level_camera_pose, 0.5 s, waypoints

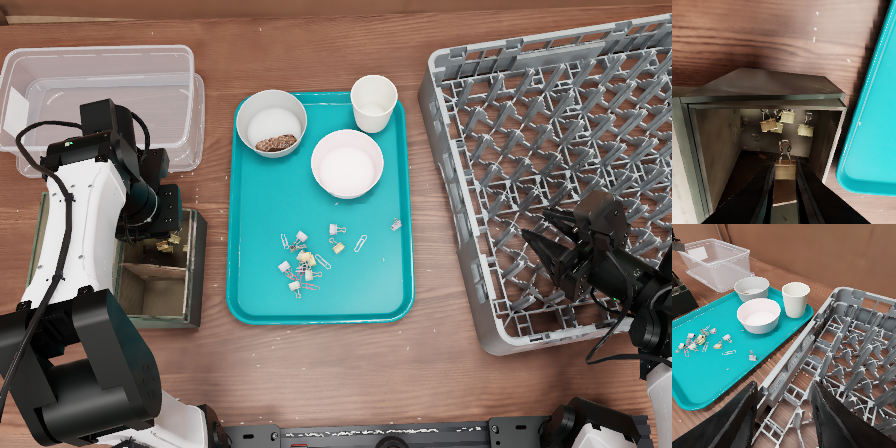R 260 702 219, -62 40 67, 74 1 67, 39. L -268 794 245, 0 100 0, 99 0 10, 16. Camera 906, -1 95 30, 100 1 0
R565676305438540567574501567039 L433699311500600500599500510016

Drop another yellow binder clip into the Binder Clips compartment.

R565675305438540567574502567040 L431702309501600499600499508011
